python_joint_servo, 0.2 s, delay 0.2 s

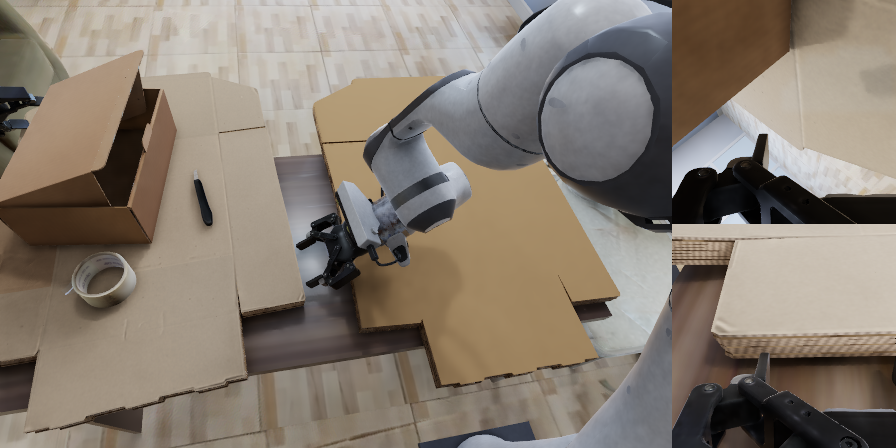R joints 6 30 3 -134 78 122 26, 411 -53 20, -14 83 -53, 99 9 -12, 88. L joints 29 69 -12 -55 -58 130 48, 839 491 58, 59 -57 -58, 1 72 -69, 87. Camera 78 5 718, 51 -17 -84, -17 -98 10
right.servo_j([0.111, 0.526, 0.044, -2.331, 1.354, 2.125, 0.462])
right.gripper.move(0.088)
left.servo_j([0.499, 1.210, -0.204, -0.966, -1.006, 2.268, 0.840])
left.gripper.move(0.087)

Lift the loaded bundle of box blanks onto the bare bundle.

right.servo_j([0.120, 0.524, 0.036, -2.331, 1.346, 2.129, 0.467])
left.servo_j([0.486, 1.263, -0.185, -0.940, -0.986, 2.272, 0.833])
left.gripper.move(0.088)
